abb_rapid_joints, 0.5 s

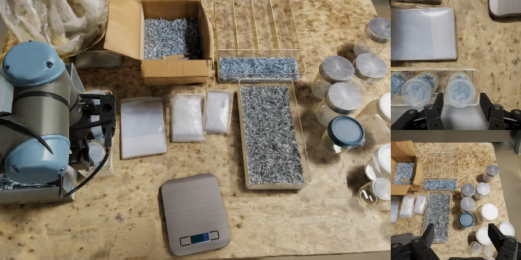R joints -72 -54 -110 -79 83 16, 375 -356 436, 49 1 -87, 0 -100 -1, 88. L joints -83 -85 -133 -51 91 93, 384 215 90, 0 0 -100, -100 -6 0, 63. Camera 82 4 747, 46 -5 -88, -6 -100 2
T_ROB_R: MoveAbsJ [-72.1,-54.0,-110.1,-78.7,83.0,16.0], vmax, fine, tool0;
T_ROB_R: g_MoveTo 87.6;
T_ROB_L: MoveAbsJ [-83.0,-84.8,-133.4,-50.9,91.3,93.3], vmax, fine, tool0;
T_ROB_L: g_MoveTo 63.1;

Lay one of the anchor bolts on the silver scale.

T_ROB_L: MoveAbsJ [-71.4,-76.6,-126.2,-66.1,91.1,104.9], vmax, fine, tool0;
T_ROB_L: g_MoveTo 25.5;
